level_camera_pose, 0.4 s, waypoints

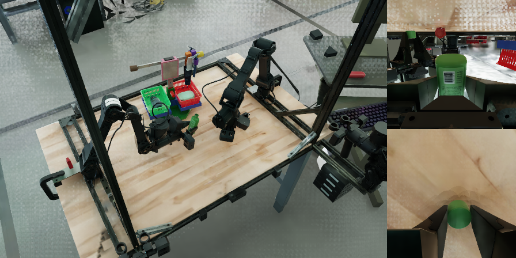R 155 1008 877, 0 100 -1, -23 -1 -97, 21. L -4 947 879, 80 9 60, -60 -1 80, 38. Camera 1036, 0 74 67, 100 0 0
R539752469500600499477499403021 L499737470580509560440499580038

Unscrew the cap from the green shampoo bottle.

R539754469500600499477499403000 L499737470580509560440499580000
